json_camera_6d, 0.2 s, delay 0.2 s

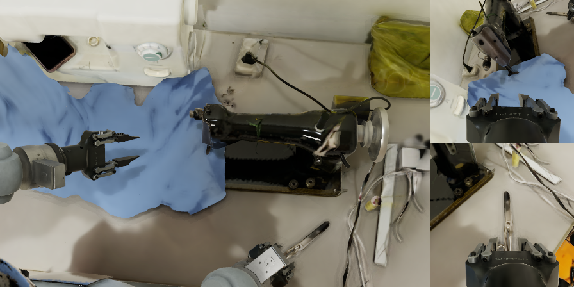R 148 234 1165, 44 -4 90, 59 76 -26, 38. L -161 8 1117, 70 -14 70, -3 97 23, 38. Camera 1190, 0 -32 -95
{"right": {"position": [0.148, 0.234, 1.165], "rotation": [0.676, -0.643, -0.360, 0.591, 0.765, -0.256], "gripper": 0.038}, "left": {"position": [-0.161, 0.008, 1.117], "rotation": [0.710, 0.181, -0.680, -0.030, 0.973, 0.228], "gripper": 0.038}}

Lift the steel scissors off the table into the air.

{"right": {"position": [0.147, 0.235, 1.165], "rotation": [0.676, -0.644, -0.359, 0.592, 0.764, -0.258], "gripper": 0.000}, "left": {"position": [-0.161, 0.008, 1.117], "rotation": [0.711, 0.182, -0.680, -0.031, 0.973, 0.229], "gripper": 0.038}}
